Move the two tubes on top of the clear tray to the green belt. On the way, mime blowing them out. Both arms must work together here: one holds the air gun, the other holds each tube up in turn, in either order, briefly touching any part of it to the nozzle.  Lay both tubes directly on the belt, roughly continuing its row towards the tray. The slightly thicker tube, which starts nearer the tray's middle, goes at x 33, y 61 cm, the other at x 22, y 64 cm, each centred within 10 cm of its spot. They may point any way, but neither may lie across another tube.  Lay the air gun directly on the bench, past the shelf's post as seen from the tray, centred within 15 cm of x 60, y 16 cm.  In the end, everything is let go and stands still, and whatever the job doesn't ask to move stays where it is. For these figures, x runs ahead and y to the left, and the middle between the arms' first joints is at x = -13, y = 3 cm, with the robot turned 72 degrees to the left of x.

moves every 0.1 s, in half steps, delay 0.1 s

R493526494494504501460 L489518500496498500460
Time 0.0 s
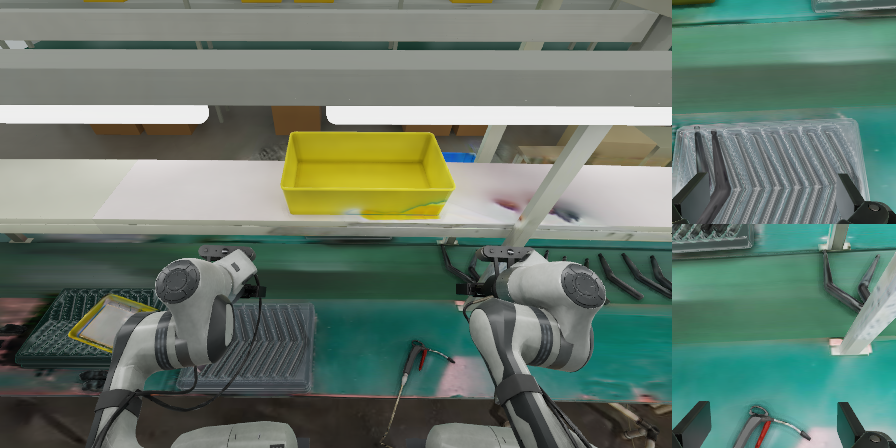C547 R592678356499587550600503496088e574634206 L435680356500588547600502496088e450634207

R484554489488508503460 L476538500491496500460
R480570489486510502460 L468550501488494499460
R483564492488512503460 L469544505491494500460
R483560490488512503469 L470542502491494500465
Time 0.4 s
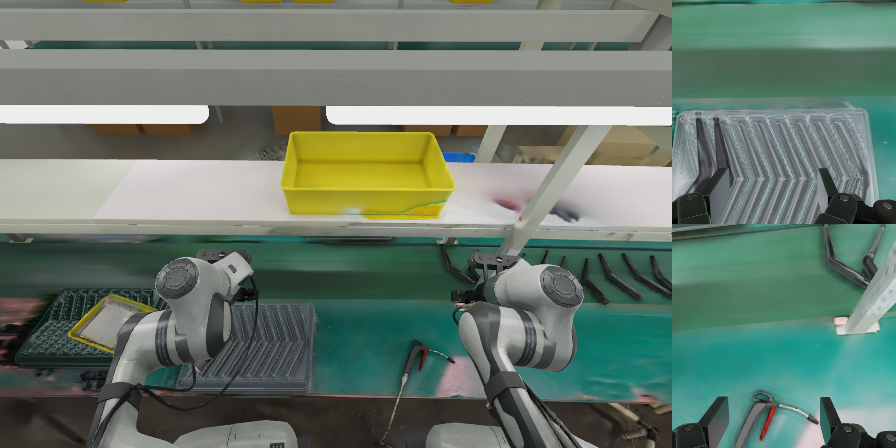C547 R589690353500591541599505489058e573633207 L430688356500591541600501499055e451630211

R483562490487510501478 L470544500491494500476
R481564491487510501488 L470544502491494500486
R483564492488510503500 L471544504491496500500
R483562490488510503500 L469544503491496500500
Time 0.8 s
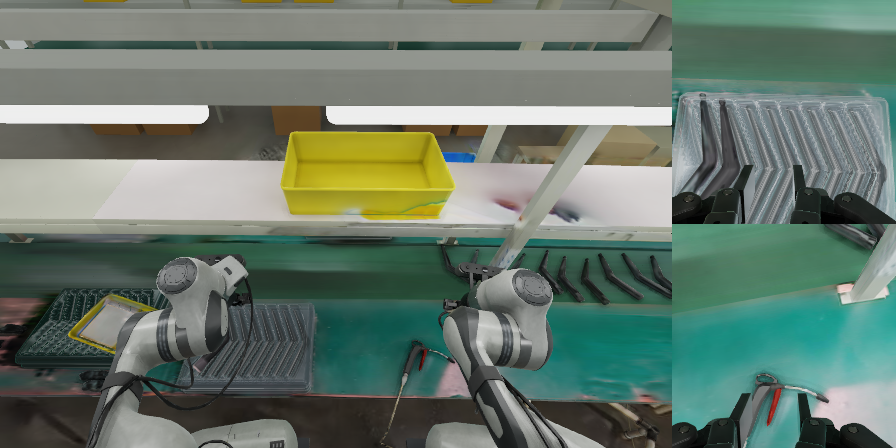C547 R585704351501595532598505481036e572629211 L425697356499594534600500504030e452625217

R483562490488512503500 L469544503491494500500
R481562491487512501500 L470544502491494500500
R481564491487510501500 L470544502489494500500
R481564491486510504500 L469544503488494499500
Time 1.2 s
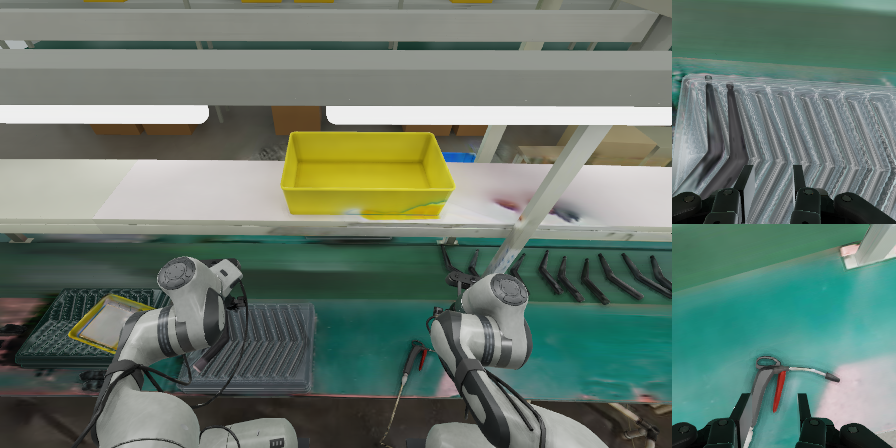C547 R582717348502597523596505473036e571624217 L419707356498596527600499508030e451619225

R479562492486510504500 L469542503491494500500
R479562492488510503500 L470542502491496500500
R479562492488510503500 L470544500491496500500
R481564491488510503500 L470544502490494498500
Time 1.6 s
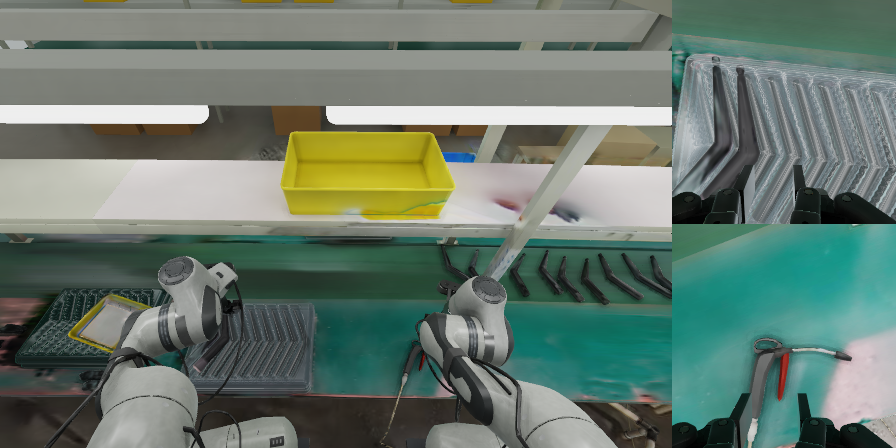C547 R578730345500599513594504465036e572617228 L413716356499598520599499512030e450614235

R481564491488510503500 L468544506491494500500
R479564492488510503500 L469544503489496500500
R478562490488510503500 L470542502489496500500
R486536498492506501500 L481524502494496501500
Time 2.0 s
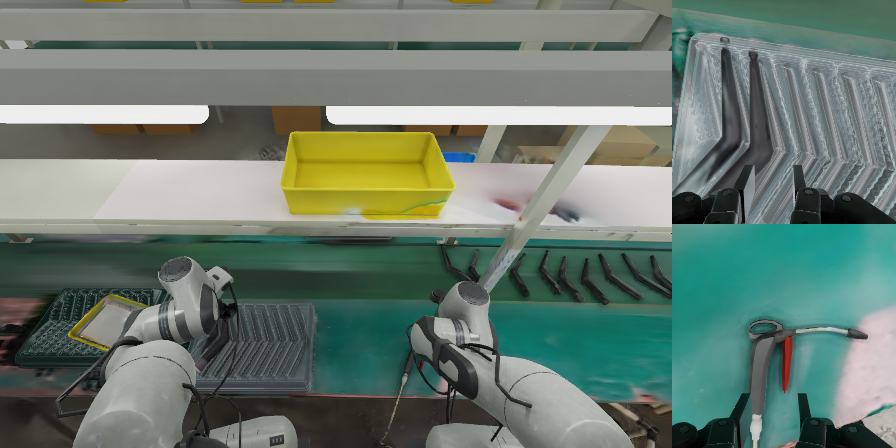C547 R574743343499600504591503458036e572612241 L407726356499599512599499516030e447610246

R488532499494504501500 L484520503496498500500
R488530497494506501500 L483522501496498500500
R486540493492506501500 L478528501493496499500
R491526500496504502500 L485518505
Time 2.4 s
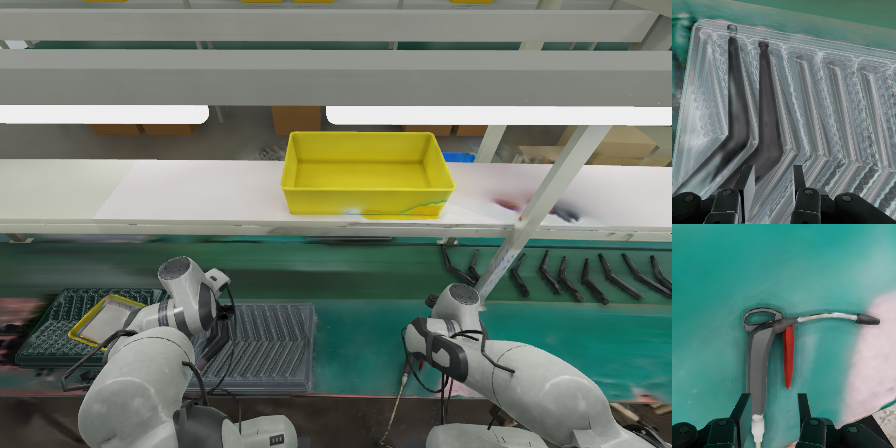C547 R572750342498600499589501454036e573609251 L404731356499600508598499518030e446609252

R494516501496504502500 L492510501
R493516499 L493510499498498501500
R492520497496502502500 L491514500
R493518499496502502500 L490512502
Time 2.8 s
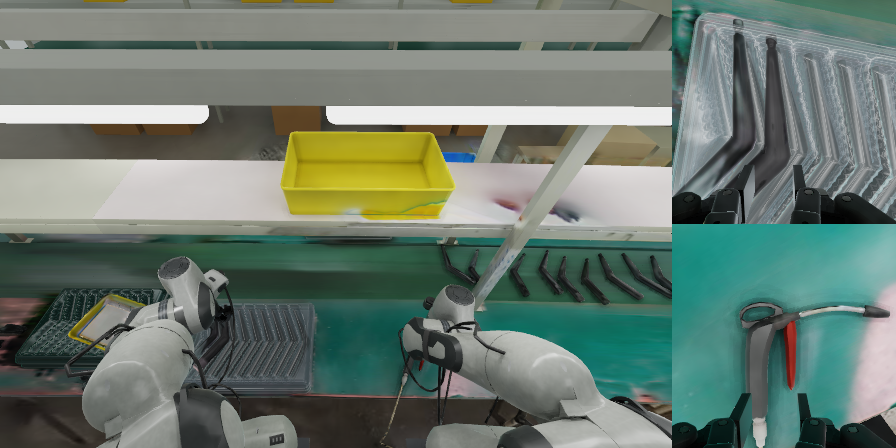C547 R571754341497600496588501453036e573608257 L403733356499600507598500519030e445608256

R493514499496504502500 L491510504498500501500
R494512501 L491510500
R493514499498502501500 L490510502497498499500
R495510498 L492506501
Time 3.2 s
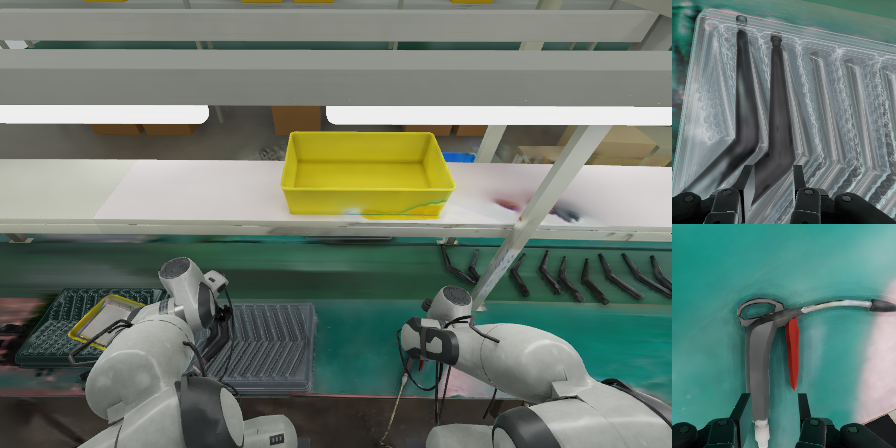C547 R570756341497600494587500451036e573607261 L401735356499600505598500520030e444607259

R496506502 L496502502
hold
hold
hold
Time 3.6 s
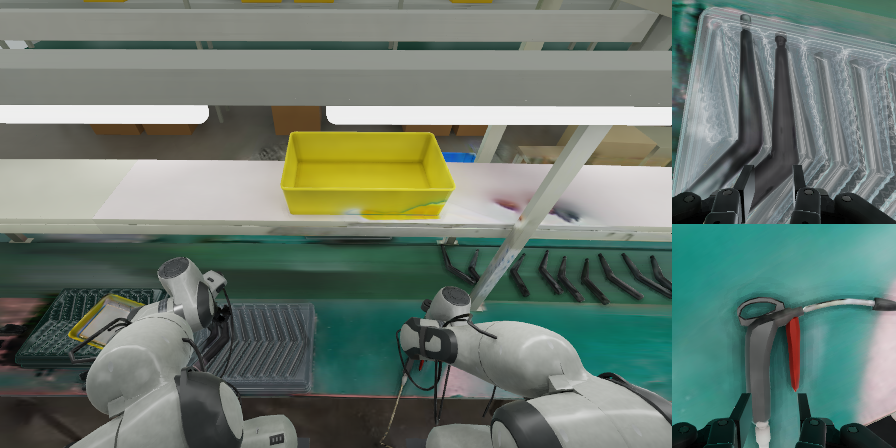C547 R569757341496600494587500451036e573607264 L401735356499600505598500521030e443607261

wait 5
R494512501 L498516516508500503500
R486522502 L497532532518498505500
R481530502498500501500 L496546541525496506500
R482526504 L497546538524496505500
R483524506 L496538539524496505500
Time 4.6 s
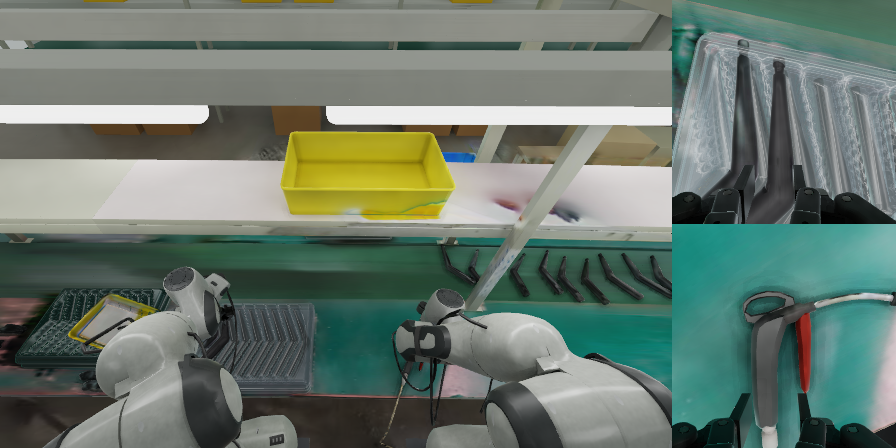C547 R566762341496600493587500451036e573607270 L400742363495598520597500523030e442607267

R484522503 L497536538521498504500
R489516500 L498526525512498503500
R498518501 L500526509
R501524502 L498522501
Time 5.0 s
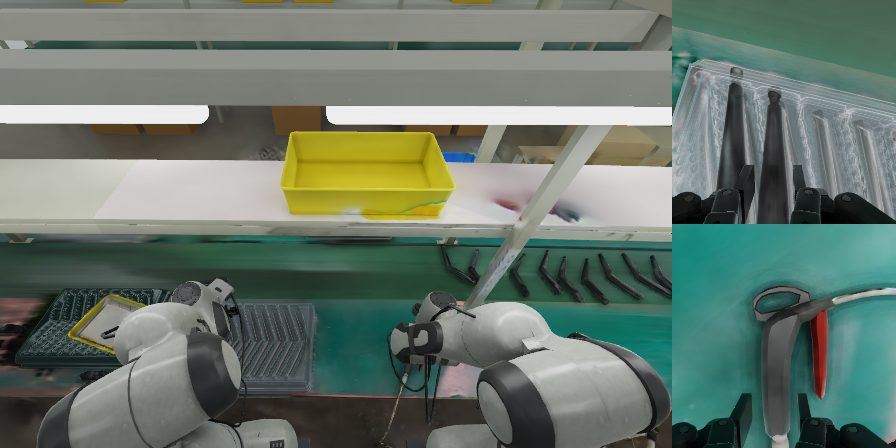C547 R564766341496600493587500451036e573608278 L400748368493596528597500524030e439608276

R500530500 L498526501
R501524502 L501524502
R501510502 L499512503
R501508502 L498510501
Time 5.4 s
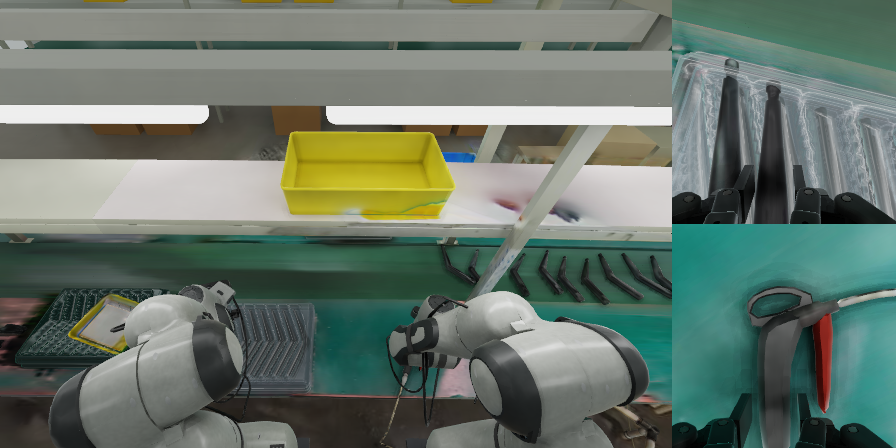C547 R564771341496600493587500451036e573609284 L400753368493596528597500524030e439608281

R500512500 L496512502
R500516500 L498516501
R501516502 L500516504
R501512502 L499512503
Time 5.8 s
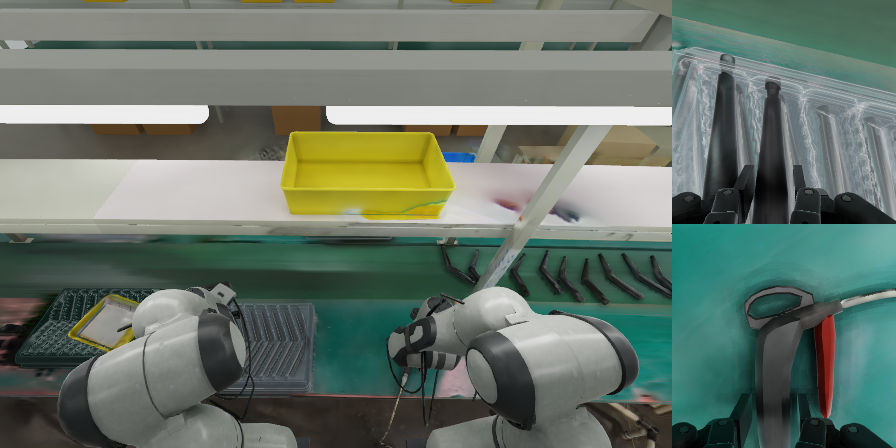C547 R564774341496600493587500451036e573610287 L400755368493596529597500524030e439609284

R503506501 L498506501
hold
hold
hold
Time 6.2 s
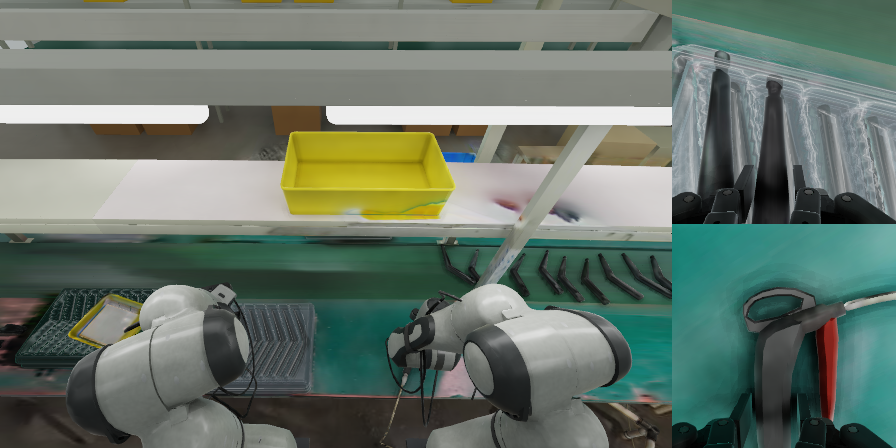C547 R564775341496600493587500451036e573610289 L400756368493596529597500524030e439609286

hold
R502498499500500500465 L498498501500500500470
R502498499500500500465 L500500500500500500470
R499498498500500500467 L500500500500500500473
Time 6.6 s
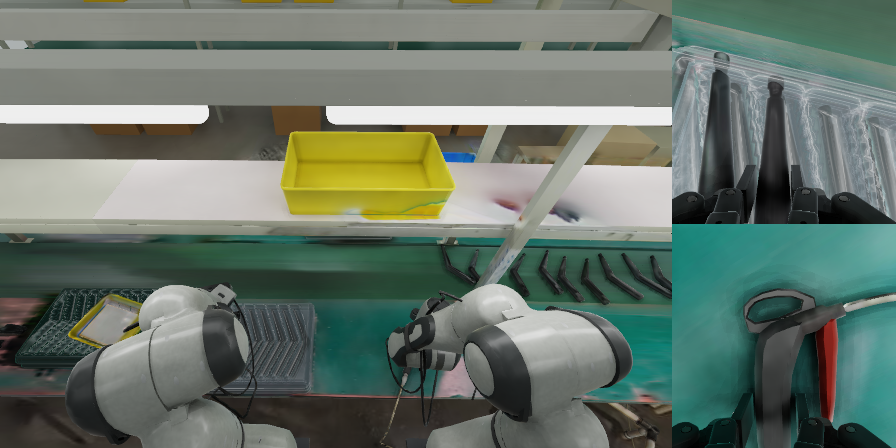C547 R564774341496600493587500451027e573610289 L400756368493596529597500524026e439609286

R500498500500500500474 L502500499500500500475
R500498500500500500474 L501500502500500500475
R500498500500500500474 L500500500500500500475
L500498500
hold
R500476500 L500474500
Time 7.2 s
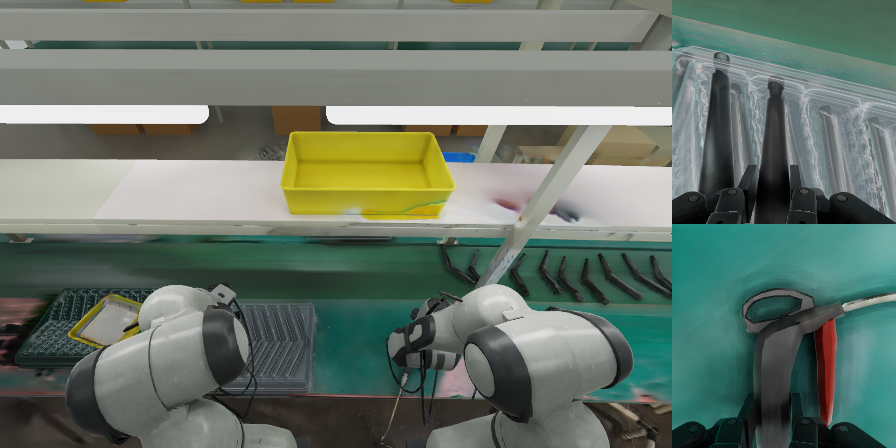C547 R564774341496600493587500451027e573609286 L400756368493596529597500524026e439609283

R500452500 L502452499
R499436498501496513490 L508434494500504500490
R498440496505494526490 L517434490497508499490
R495450498507492536490 L547462492495514498490
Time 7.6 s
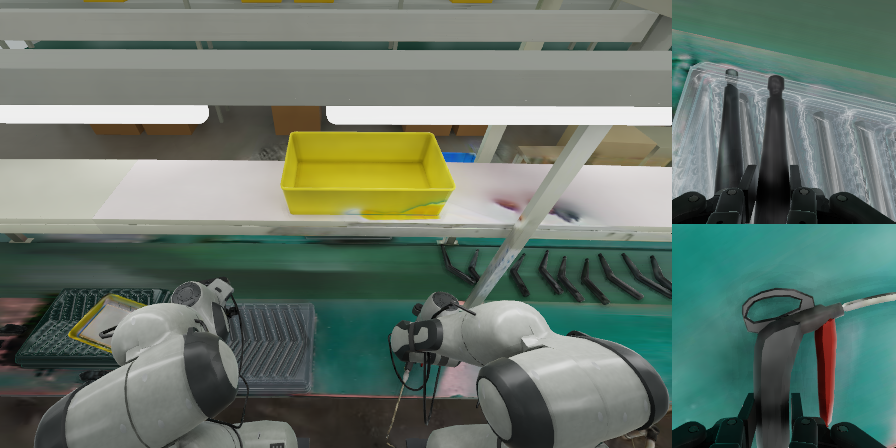C547 R564763341488599495588508453027e574608273 L401745368494595529598500521026e439608272

R492450497508492533490 L560478493491520500490
R487452495508492533490 L568496489492524501490
R487456495508492533490 L568500489492524501490
R487462495508494533490 L569502487494524501490
